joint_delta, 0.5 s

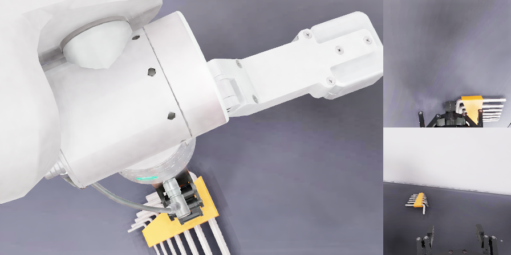R joints -6 21 -4 -126 33 60 -13, 459 -222 157, 80 14 -58, 17 -99 -1, 70. L joints -96 13 130 -85 -103 53 1, 383 59 10, -1 0 -100, -91 -41 1, 0. Camera 303 -1 718, 15 6 -99, 0 -100 -6

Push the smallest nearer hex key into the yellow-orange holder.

L437518483463465548503524
